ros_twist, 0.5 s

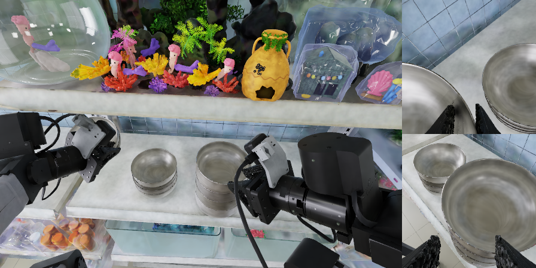R 151 -103 206, 63 55 -54, 66 -75 -1, 47. L 274 192 177, 73 -50 -47, -66 -70 -27, 20. Camera -83 -4 555, 73 -5 -68, -5 -100 2

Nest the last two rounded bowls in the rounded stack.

right_twist: {linear: {x: 0.033, y: -0.109, z: -0.022}, angular: {x: 0.01, y: -0.08, z: -0.58}}
right_gripper: {position: 0.059}
left_twist: {linear: {x: -0.002, y: -0.010, z: 0.002}, angular: {x: 0.01, y: -0.02, z: -0.04}}
left_gripper: {position: 0.000}
